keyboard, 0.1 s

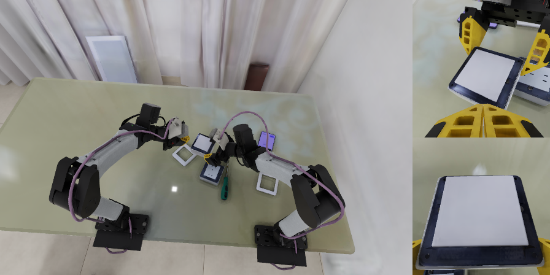R 41 805 410, -76 55 34, 43 3 90, 86. L -59 749 419, 84 52 12, 8 10 -99, 0. Camera 914, 2 87 50, 100 -3 0

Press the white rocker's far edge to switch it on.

R> x41
